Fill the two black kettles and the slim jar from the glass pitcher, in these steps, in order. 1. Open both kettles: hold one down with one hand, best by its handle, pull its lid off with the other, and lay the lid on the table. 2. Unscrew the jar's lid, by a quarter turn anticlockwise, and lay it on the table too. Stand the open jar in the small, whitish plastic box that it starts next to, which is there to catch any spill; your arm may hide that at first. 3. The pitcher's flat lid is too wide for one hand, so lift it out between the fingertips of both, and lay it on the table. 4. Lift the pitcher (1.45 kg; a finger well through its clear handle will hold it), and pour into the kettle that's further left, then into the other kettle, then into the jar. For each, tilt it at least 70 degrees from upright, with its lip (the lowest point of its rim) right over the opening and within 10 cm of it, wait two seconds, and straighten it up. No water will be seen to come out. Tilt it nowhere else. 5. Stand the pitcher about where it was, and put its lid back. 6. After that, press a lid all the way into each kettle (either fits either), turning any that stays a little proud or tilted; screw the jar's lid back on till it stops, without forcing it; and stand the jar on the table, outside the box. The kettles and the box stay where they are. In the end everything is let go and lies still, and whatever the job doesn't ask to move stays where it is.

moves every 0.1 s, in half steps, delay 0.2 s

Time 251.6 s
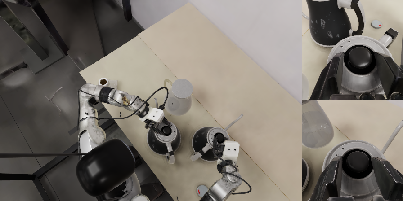C570 R562700287503545589600502495036e528689217 L512705294574547453448498415037e435686327

R500484497499500502500 L498482499500500500500
R500476497503500500500 L498476499498500499500
R499464484 L488462506
R499450472505498496500 L478450513498500493500
R494456481505496496500 L483458510498502493500
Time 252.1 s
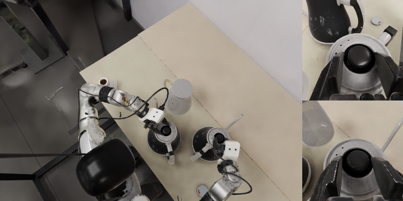C570 R562700286504548588600503494036e528688217 L510704294573550454448497415037e435684327

R494472495504496498500 L495470496496504492500
R494480505507496498500 L503480492496504492500
R496480505505496496500 L504484495498502493500
R496482505505498496500 L504484495498502493500
R498484503505498496500 L504484495498502493500
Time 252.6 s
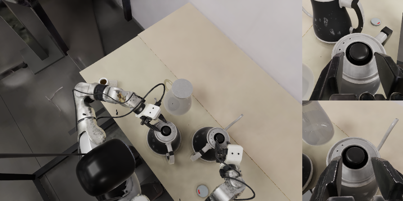C570 R562696282504548588600503494036e528686214 L508700297573550454448498414037e431681326

R498488503 L502488497
R500492500 L501494498
hold
hold
hold
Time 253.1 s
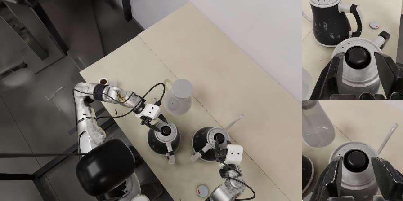C570 R562694283503546589600502495036e528686213 L508698296574548453447498415037e431681326

hold
R499514474500498503509 L501498526499490494506
R498530449500498503509 L502498548496482489506
R494538434500496503505 L502494564495478484500
R493516460503494500500 L507486545499486482500
R493516462506494499511 L508482546500486480507
R493528452506496502511 L505484554500482480507
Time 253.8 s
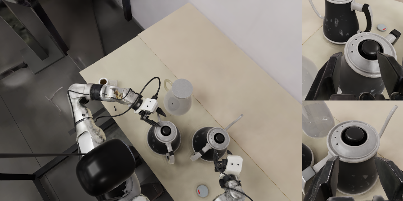C570 R562700273503547588600504495044e525688207 L507700303580543459456495410042e426680324

R495542436505498504507 L503488567498478479500
R497520460504496501500 L504484545500486483500
R499522462506498499512 L502482544501486481506
R496536452504502501511 L496488546500482483506
R494552441504502501506 L490492557499476482500
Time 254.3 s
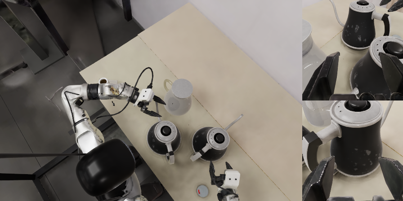C570 R560708263499545589600506498058e520691200 L508698315590531469468497405050e421680322

R499528462 L496484539502484484500
R497528463505504496505 L488482536504486485505
R490544453503508500505 L477492538502484487505
R486558445502510501500 L467498545501480488500
R493532465504506498500 L480484530504486488500
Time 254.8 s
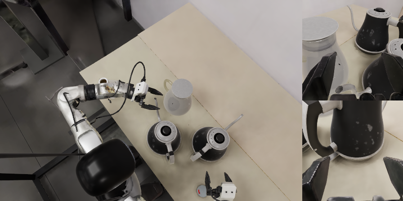C570 R558717253501543590600507496069e515694195 L504699324595523481482495402057e417680319

R492532464504510498500 L468490523508488493500
R484546454502514497500 L450502520507486498500
R479558445502516497500 L433510523504484501500
R486534465502510494500 L456496512506492499500
R486536462499512494500 L453500510507492500506
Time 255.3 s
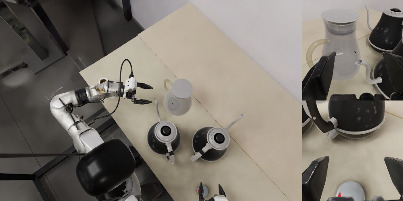C570 R555728243508541591599508488071e508698190 L495701333598519496497495400058e409685314

R480546453498518496500 L441510509504488501505
R472558444498520496500 L425520514503484502500
R483538460496514495500 L451508506506492502500
R492522477497508498500 L448508506506492502500
R497512488 L438512509503488502500
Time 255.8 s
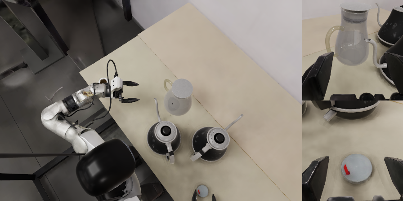C570 R550737234520539590597504477071e500702186 L481703337598519507508496400063e400689303

R494512491 L423520513500484503500
R494512491 L448514509503488502500
R493510492 L447514508503488502506
R493510492 L437518511502488504506
R495508494 L421522516499484504500
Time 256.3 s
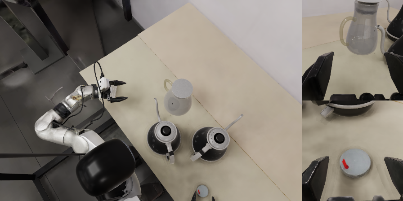C570 R550738233522539589597503474071e498703186 L468705339597518517518497402064e396691294

R497504498 L446516510500488503500
R497504498 L443516510500488503500
R498504499 L436520510499486504500
L419524515499482504500
L441518509499488504500
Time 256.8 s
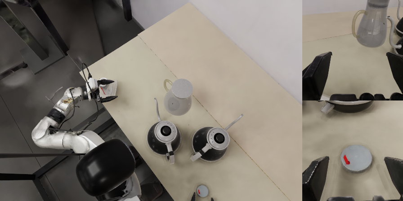C570 R550739232522540589597503474071e498703186 L454708343594518528529497404068e394692287

L440518510501488506505
L432520512499486504505
L417526515498480506500
L444518508499486504500
L447522511498486506500
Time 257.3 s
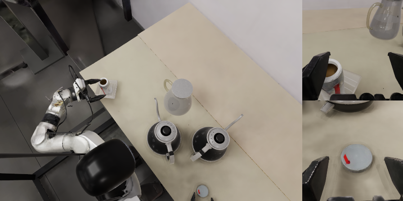C570 R550739232522540589596504474071e498703186 L439712346590519539540498408073e394694283

L448528514497484508500
L445530514497482508500
L470536510493488512500
L492538507491494516500
L504540505488496516500
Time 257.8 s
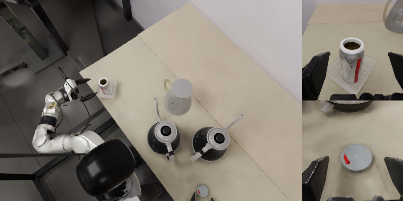C570 R550739232522540589596504474071e498703186 L428717350584521549551499414073e394696282

L505536504490496513500
L506530502492498511500
L507526500492500511500
L506524499492500511500
L504524498493498510500
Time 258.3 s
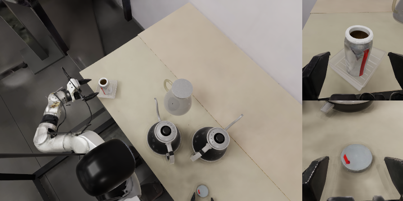C570 R550739232522540589596504474071e498703186 L428723352581529551554499416073e395696283

L504522498493498510500
L504518498494500508500
L504514495495502506500
L499510494496502505500
L498510493496500505500
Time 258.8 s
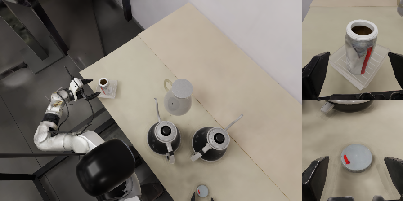C570 R550739232522540589596504474071e498703186 L430725354579534552555499417073e395696285

L498508493
L498508493
L499506494
L500504497
hold
